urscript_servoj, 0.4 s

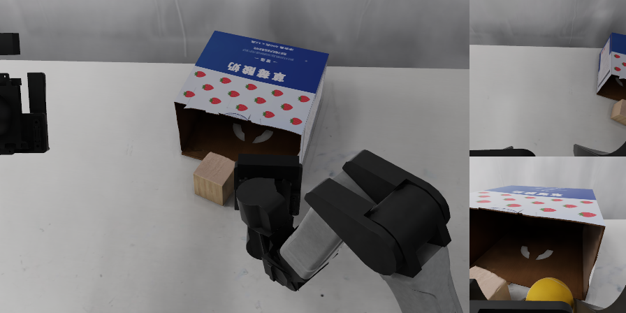R joints 41 126 51 61 45 10, 432 -63 34, 98 -7 -18, -7 -100 1, 55. L joints 0 71 72 -41 -1 0, 338 294 259, 77 1 -64, 1 -100 -1, 74. Camera -232 0 905, 64 -1 -77, -1 -100 0
servoj([0.7235, 2.2074, 0.8822, 1.0582, 0.7770, 0.1800]) # right
rq_move(67) # right
servoj([-0.0079, 1.2439, 1.2579, -0.7103, -0.0149, -0.0046]) # left
rq_move(1) # left

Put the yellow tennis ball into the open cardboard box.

servoj([0.7226, 2.2029, 0.8829, 1.0429, 0.7756, 0.1789]) # right
rq_move(13) # right
